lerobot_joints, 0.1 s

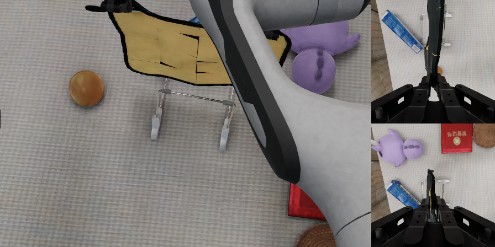R joints 6 8 10 -96 -1 102 64, 578 -89 371, -3 -1 -100, -100 4 3, 9. L joints -4 8 -9 -96 1 102 33, 585 123 373, -2 0 -100, -100 2 2, 9. Camera 183 -29 1103, 29 4 -96, 15 -99 0
{"right_j1.pos": 5.9, "right_j2.pos": 8.2, "right_j3.pos": 10.1, "right_j4.pos": -95.7, "right_j5.pos": -1.5, "right_j6.pos": 102.1, "right_j7.pos": 63.7, "right_grip.pos": 11, "left_j1.pos": -3.6, "left_j2.pos": 7.5, "left_j3.pos": -9.3, "left_j4.pos": -95.7, "left_j5.pos": 0.8, "left_j6.pos": 102.0, "left_j7.pos": 33.5, "left_grip.pos": 11}

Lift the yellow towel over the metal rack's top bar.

{"right_j1.pos": 5.5, "right_j2.pos": 6.3, "right_j3.pos": 10.1, "right_j4.pos": -100.2, "right_j5.pos": -1.0, "right_j6.pos": 106.3, "right_j7.pos": 62.8, "right_grip.pos": 0, "left_j1.pos": -3.8, "left_j2.pos": 5.8, "left_j3.pos": -9.5, "left_j4.pos": -100.6, "left_j5.pos": 1.0, "left_j6.pos": 106.6, "left_j7.pos": 33.5, "left_grip.pos": 0}
